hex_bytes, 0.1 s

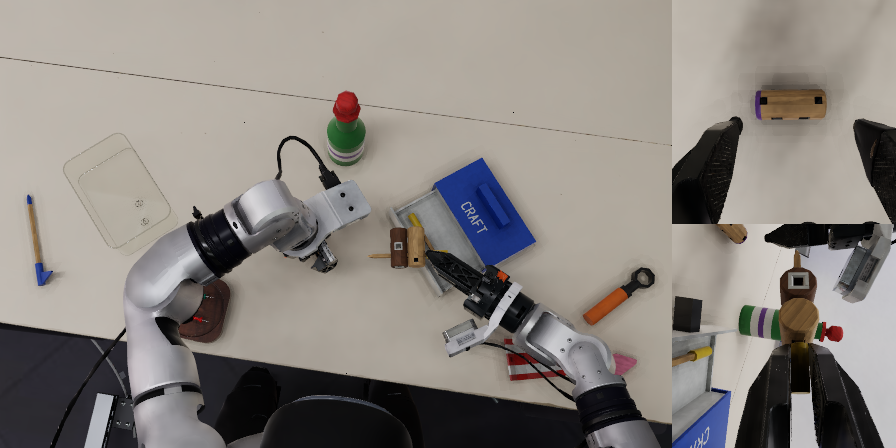R 126 862 181, -79 14 59, -17 -99 0, 9. L -28 916 216, 19 98 10, 50 -1 -86, 65. Camera 970, 0 97 25, 100 0 0

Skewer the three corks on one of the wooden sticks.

800800800800800800FFF7F57FE85080080080030D
